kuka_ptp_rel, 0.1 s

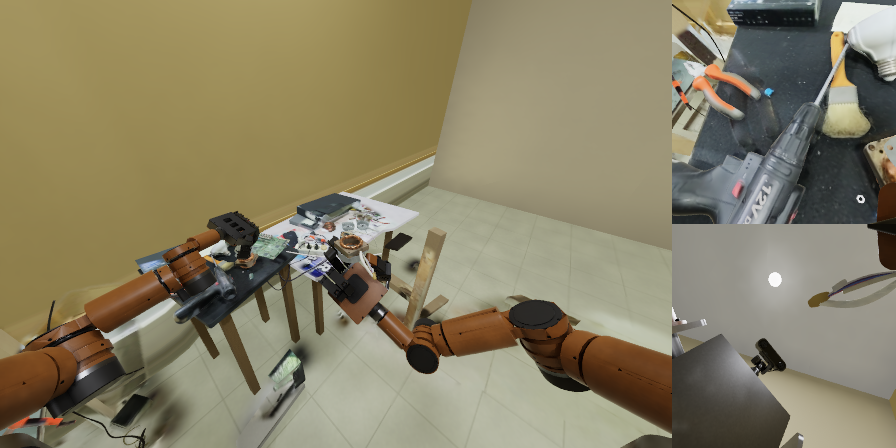R joints 147 -83 -14 54 -78 -67 124, 512 -45 302, -36 0 93, -15 -99 -6, 60, tips -91 -69 153, -123 -146 147, -86 -150 149, -37 -90 42, -19 -109 35. L joints 45 73 -60 -65 16 35 -27, 809 396 76, -5 29 -96, 95 30 5, 59, tips -93 69 154, -121 145 148, -87 153 150, -36 90 43, -18 109 35. Torso joints 417. Base. Camera 91 -1 657, 85 0 -53, 0 -100 0

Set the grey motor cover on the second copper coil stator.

R: GRIP(57.9)
L: PTP_REL {A1 0.04, A2 0.21, A3 -0.14, A4 0.54, A5 0.38, A6 -0.46, A7 -0.18}
L: GRIP(56.2)
